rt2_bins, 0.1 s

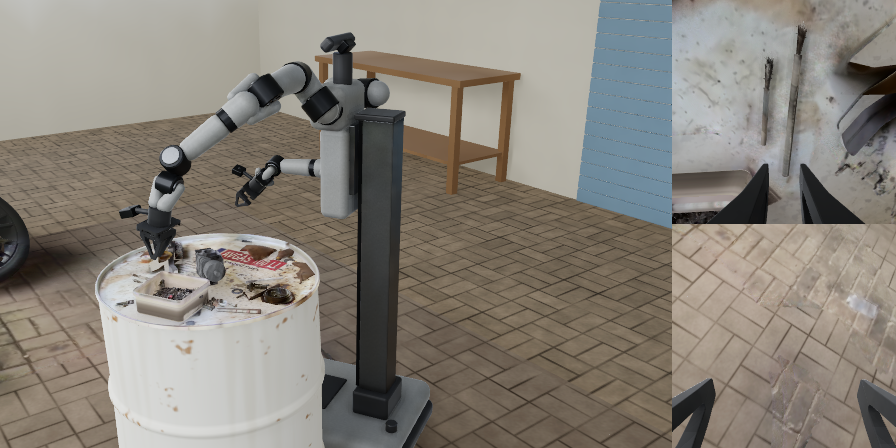R 579 -295 -87, 71 -17 -68, -1 -97 24, 89. L 271 650 85, 20 0 -98, 0 -100 0, 18. Base. Camera -841 2036 794, 38 -86 -34, -92 -40 0

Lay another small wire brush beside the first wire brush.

0 128 128 128 128 128 128 3 130 130 125 128 128 126 199 128 128 128
